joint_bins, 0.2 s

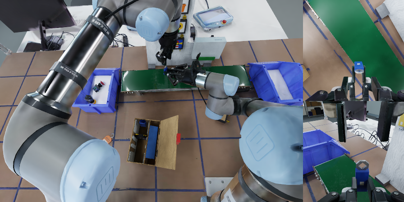R joints 85 -63 120 -199 -37 -33, 621 -78 213, 53 75 -38, 82 -58 1, 19. L joints -116 -129 -45 -96 91 -80, 625 -69 299, 0 0 -100, 82 -57 0, 40. Camera 183 -26 814, 41 5 -91, -1 -100 -6

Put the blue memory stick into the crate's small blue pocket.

128 128 128 128 128 128 24 128 128 128 128 128 128 116
